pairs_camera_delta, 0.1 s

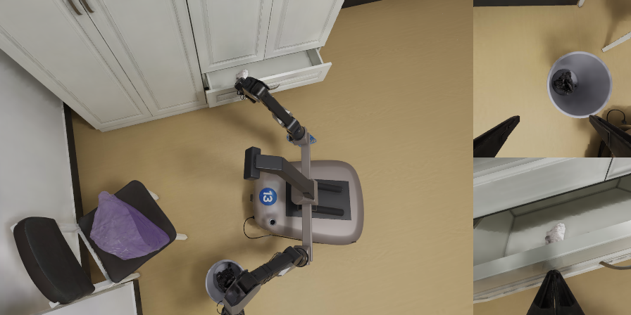R 50 -416 1662, -17 -36 92, 98 1 18, 0. L -2 720 1320, -2 25 97, -20 -95 24, 95. Camera 1859, 0 -31 -95

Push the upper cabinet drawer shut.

R: position x=-16 y=-56 z=+14 rotation rx=+5.2 ry=-1.4 rz=+1.0 | L: position x=+0 y=+0 z=+0 rotation rx=-0.1 ry=-0.1 rz=+0.0 grip=+1
